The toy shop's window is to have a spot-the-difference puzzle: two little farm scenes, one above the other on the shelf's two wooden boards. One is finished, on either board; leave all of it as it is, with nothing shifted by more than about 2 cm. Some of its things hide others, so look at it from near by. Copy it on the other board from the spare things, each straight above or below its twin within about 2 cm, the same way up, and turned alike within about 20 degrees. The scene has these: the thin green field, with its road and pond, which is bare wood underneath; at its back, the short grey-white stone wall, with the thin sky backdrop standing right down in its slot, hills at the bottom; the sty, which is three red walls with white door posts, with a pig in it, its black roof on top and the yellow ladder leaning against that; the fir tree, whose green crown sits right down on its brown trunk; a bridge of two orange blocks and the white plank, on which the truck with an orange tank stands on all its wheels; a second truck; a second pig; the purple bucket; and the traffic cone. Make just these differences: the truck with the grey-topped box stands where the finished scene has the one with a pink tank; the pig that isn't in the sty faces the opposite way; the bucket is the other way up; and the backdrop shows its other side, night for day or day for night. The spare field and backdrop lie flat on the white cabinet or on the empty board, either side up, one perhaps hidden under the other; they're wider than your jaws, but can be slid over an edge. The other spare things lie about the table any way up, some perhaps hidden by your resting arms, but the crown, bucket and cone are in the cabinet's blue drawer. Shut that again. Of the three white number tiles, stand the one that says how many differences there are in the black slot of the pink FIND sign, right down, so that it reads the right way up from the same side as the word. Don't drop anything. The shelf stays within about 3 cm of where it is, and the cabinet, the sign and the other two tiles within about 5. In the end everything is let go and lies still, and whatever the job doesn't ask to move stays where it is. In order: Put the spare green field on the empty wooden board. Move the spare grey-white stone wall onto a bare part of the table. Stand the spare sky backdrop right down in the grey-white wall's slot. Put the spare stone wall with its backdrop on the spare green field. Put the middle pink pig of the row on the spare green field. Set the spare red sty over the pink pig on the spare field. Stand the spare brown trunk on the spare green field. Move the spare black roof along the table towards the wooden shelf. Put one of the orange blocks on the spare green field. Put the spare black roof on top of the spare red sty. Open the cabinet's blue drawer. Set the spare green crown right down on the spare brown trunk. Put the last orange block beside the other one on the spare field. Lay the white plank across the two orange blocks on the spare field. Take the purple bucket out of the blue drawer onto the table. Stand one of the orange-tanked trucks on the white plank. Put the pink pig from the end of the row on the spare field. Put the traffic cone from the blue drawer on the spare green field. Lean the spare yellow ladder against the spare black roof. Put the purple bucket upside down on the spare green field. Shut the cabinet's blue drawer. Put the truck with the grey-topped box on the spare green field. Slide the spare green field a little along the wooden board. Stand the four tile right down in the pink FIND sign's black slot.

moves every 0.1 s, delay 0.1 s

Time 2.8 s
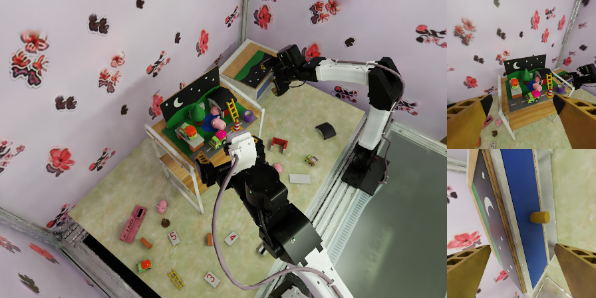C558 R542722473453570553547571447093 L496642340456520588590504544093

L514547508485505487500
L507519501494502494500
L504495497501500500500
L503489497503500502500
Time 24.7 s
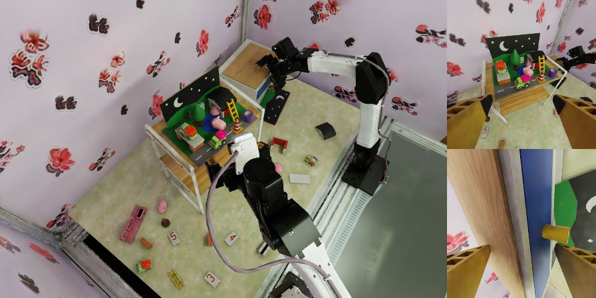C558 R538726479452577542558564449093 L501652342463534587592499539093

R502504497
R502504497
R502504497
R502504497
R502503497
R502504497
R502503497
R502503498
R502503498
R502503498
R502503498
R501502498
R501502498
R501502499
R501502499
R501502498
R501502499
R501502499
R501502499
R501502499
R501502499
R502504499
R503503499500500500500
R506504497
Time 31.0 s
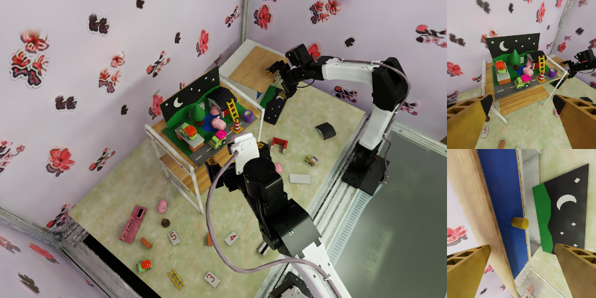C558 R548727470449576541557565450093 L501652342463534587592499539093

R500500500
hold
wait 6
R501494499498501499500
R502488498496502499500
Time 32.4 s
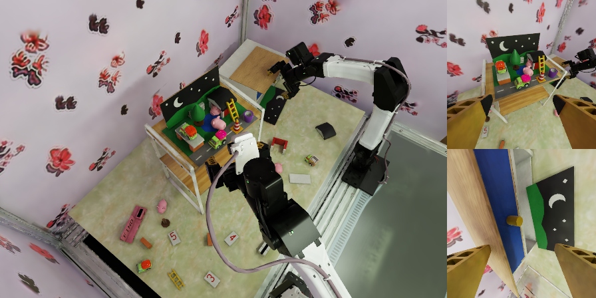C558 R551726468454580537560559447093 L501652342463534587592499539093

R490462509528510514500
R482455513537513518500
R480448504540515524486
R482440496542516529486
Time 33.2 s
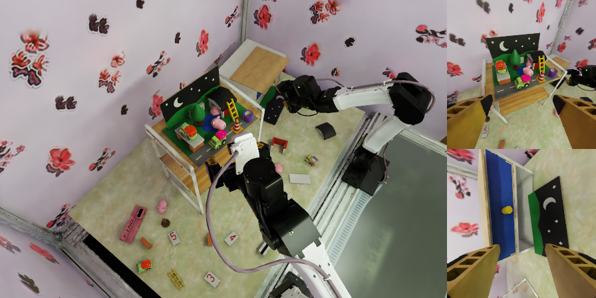C558 R555728456455554571547582467062 L501652342463534587592499539093

R484441509528509540478
R484446512526508538485
R488453517524507536486
R492456520523507535494
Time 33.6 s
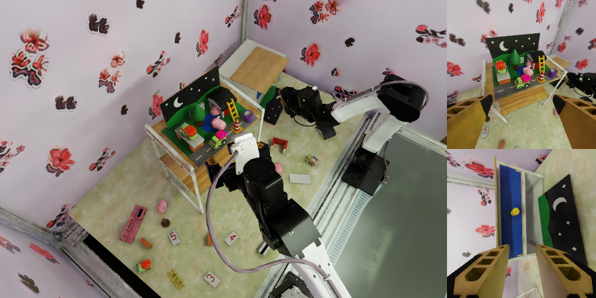C558 R555729456453534582530593479036 L501652342463534587592499539093

R496460519522506533500
R500463518522506531500
R502461513519505527500
R500457509518503525500
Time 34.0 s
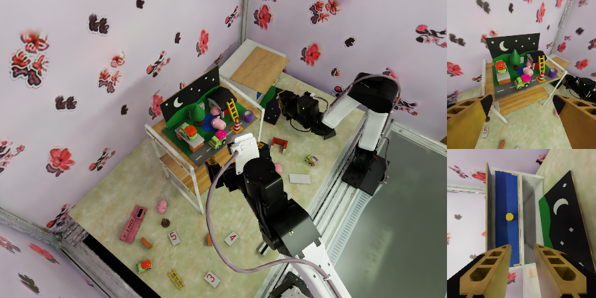C558 R555735460454522586520597486031 L501652342463534587592499539093

R494449508516501523500
R489449508514499520500
R490453507512499518500
R489455505511499517500
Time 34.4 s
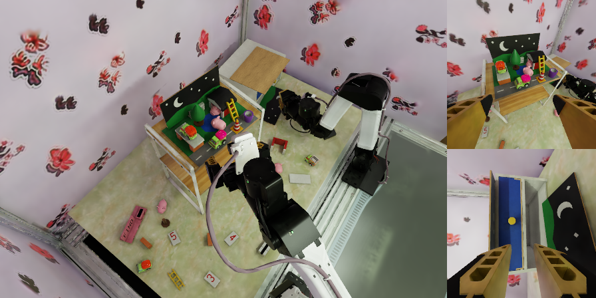C558 R556734461455515588514599490031 L501652342463534587592499539093

R489455505511499517500
R488455505511499517500
R488455505511498517500
R488455505511498517500
R491458503511499516500
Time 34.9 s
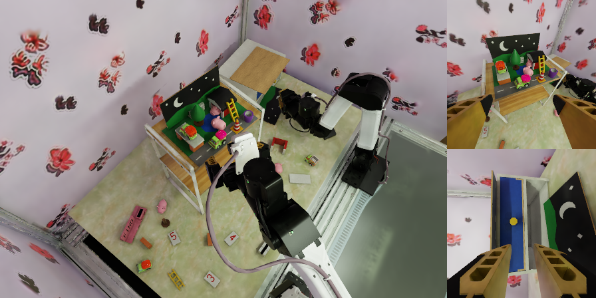C558 R555732462454514588512599491031 L501652342463534587592499539093

R494464502510499514500
R497471500508499511500
R498478500506499509500
R499484499504499507500
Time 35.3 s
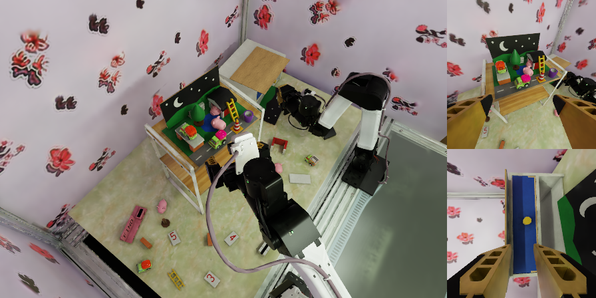C558 R554726463454505588504600496031 L501652342463534587592499539093

R499488499503499505500
R499492500502500503500
R500496500
hold
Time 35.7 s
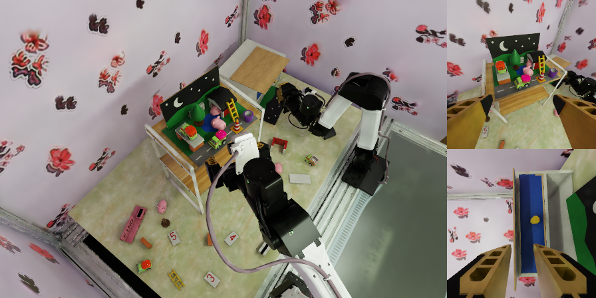C558 R553723463453500588499600499031 L501652342463534587592499539093

hold
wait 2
R497502503499499498500
R494502507499498497500
R491500515499498497500
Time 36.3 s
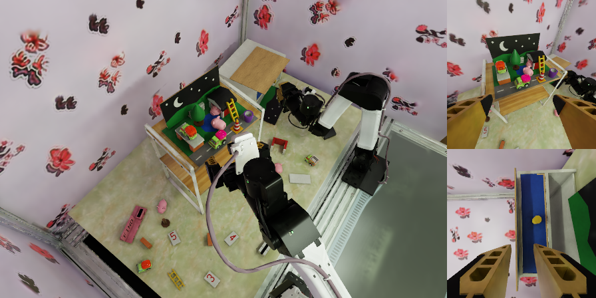C558 R553722463453499588498600500031 L501652342463534587592499539093

R490501522498499496500
R489502524498499496500
R489505523497499495500
R491510517497499495500
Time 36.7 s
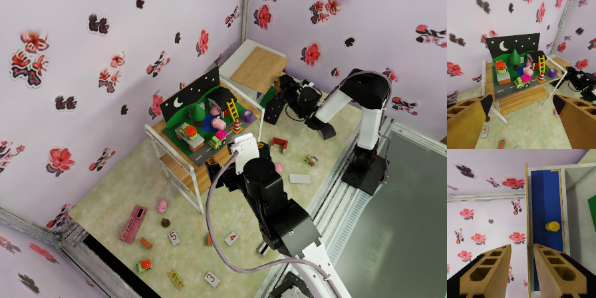C558 R550716470453495588495600503031 L501652342463534587592499539093

R494514512496500494500
R496517506496499494500
R497515504497499495500
R498514503497499496500
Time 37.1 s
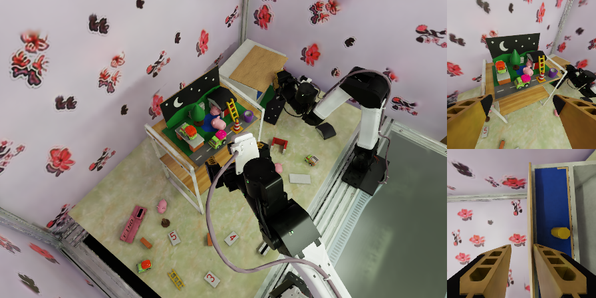C558 R549716473453496588496600503031 L501652342463534587592499539093

R498514503497500496500
R498514502497500496500
R498513502497500496500
R499513502497500496500
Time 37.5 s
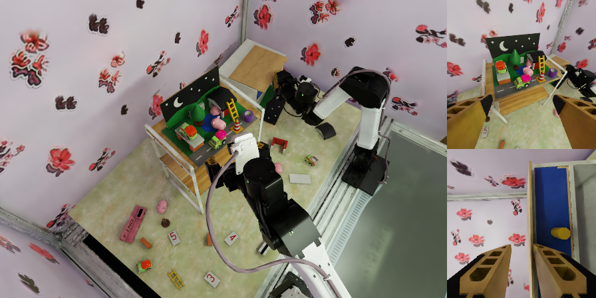C558 R548716474453496588497600502031 L501652342463534587592499539093

R500510501498500497500
R500506501
R500503500
hold
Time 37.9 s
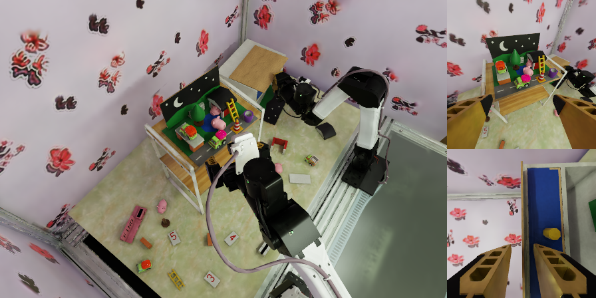C558 R548719474453500588500600500031 L501652342463534587592499539093

hold
hold
R500499500500500500468
R500499500500500500468
R500499500500500500487
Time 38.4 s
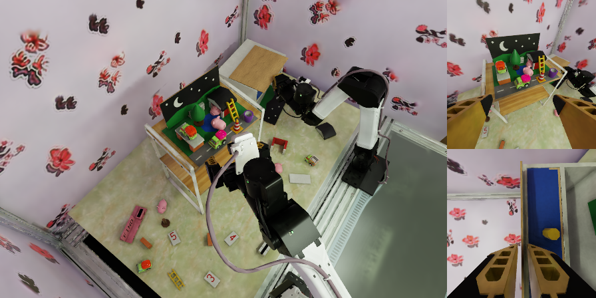C558 R548719474453500588500600500008 L501652342463534587592499539093

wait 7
R500493498 L490517494495495496500
R499486496 L481535487490490491500
R499475494502501497497 L467550472485483487500
R500465492505502495497 L458560458482477484500
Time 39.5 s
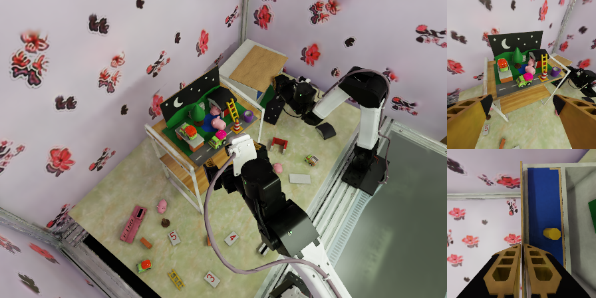C558 R548719474453501588501600500003 L498655341461537584591498542093

R501461480511502487497 L456562445480472482500
R500460468517502481497 L460561439480471481500
R498454457523502478497 L467560432480470480500
R500453452526503475497 L473561428480470479500
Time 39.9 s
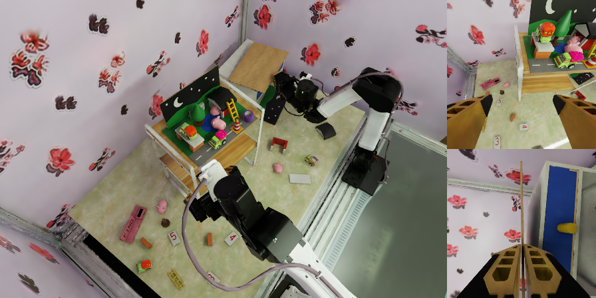C558 R546711468451500587516598509003 L484670325448556564575495566093

R504453451527504474497 L483560423480469477500
R507451451528505474497 L491558420481469476500
R511451451528507473497 L500554421483470476500
R513454451528508472497 L507550422484471476500
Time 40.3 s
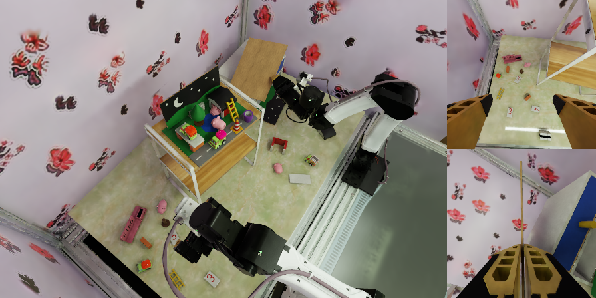C558 R543698452446491584540585535003 L475684303444574536550495587093

R515458450528509470497 L510538439488477480500
R517462451527509468497 L510527455491483485500
R518457451527510468497 L509513476494491491500
R517451452527510468497 L507504487496496495500
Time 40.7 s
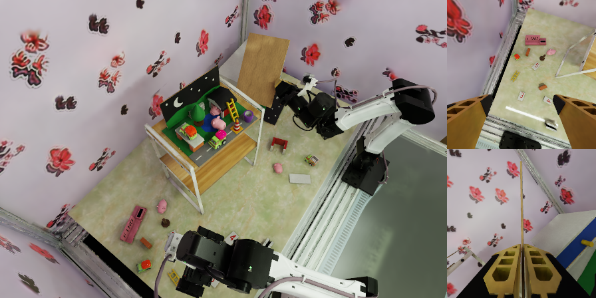C558 R543684434444482581561558555003 L475692286449584517529498596093

R516452452528510465497 L506502492497498496500
R515453453528509463497 L505502493497498497500
R514456453528507461497 L505501493497498497500
R513460453529506459497 L505501493497498497500
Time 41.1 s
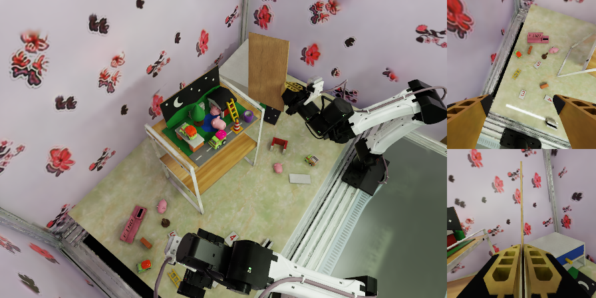C558 R545671417439479577575517564003 L476692285450585516528499596093

R512462452530504458497 L505501493498498498500
R511465450531502458497 L504501493498498498500
R514469449533499460497 L503500494498498498500
R518472449534496461497 L503499496
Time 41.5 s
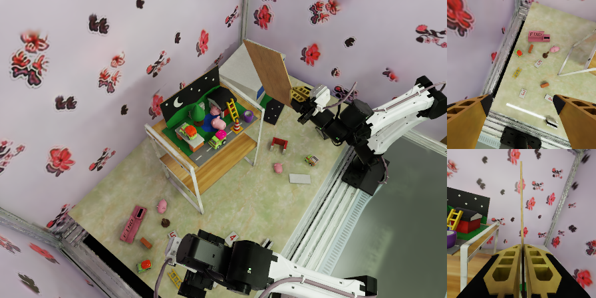C558 R546659398430482569571468563003 L476693284451586515527499596093

R523476449536493464497 L502499498
R526477450538491466497
R528482450539489470497
R528486451539487473497
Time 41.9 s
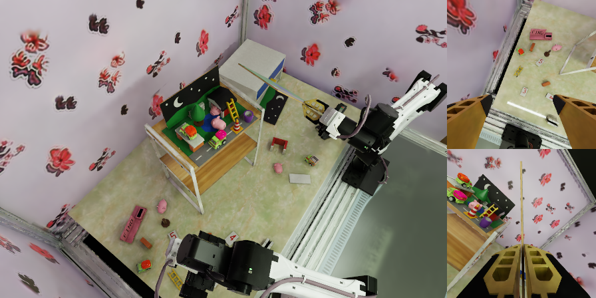C558 R552652379417486553545426551003 L477692283452587513526500597093

R522494447535487480497
R517499444530487485497
R508516442527487489497
R501529440523488491497
